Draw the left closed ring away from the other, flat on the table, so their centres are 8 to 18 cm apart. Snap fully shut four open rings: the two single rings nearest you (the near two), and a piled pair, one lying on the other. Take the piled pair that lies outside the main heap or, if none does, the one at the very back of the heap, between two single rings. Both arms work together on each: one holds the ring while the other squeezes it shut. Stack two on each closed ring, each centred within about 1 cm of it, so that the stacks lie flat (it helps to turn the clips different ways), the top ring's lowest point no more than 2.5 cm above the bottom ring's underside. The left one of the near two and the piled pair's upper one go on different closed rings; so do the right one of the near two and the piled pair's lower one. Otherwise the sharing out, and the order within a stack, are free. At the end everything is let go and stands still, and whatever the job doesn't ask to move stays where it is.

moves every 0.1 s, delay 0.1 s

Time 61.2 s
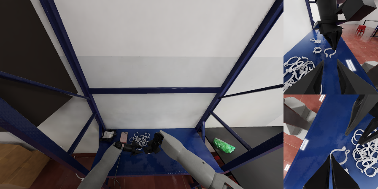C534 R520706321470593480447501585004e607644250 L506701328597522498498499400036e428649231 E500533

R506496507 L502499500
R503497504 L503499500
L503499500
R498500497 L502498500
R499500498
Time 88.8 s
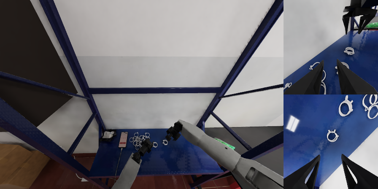C534 R575697355488599506440488579059e634624259 L529699350566516573571521432035e456657213 E500533

hold
hold
hold
hold
hold
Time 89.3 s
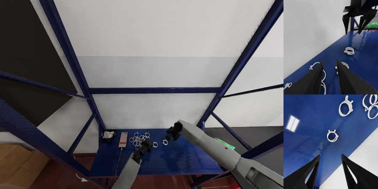C534 R575697355488599506440488579059e634624259 L529699350566516573571521432035e456657213 E500533

done
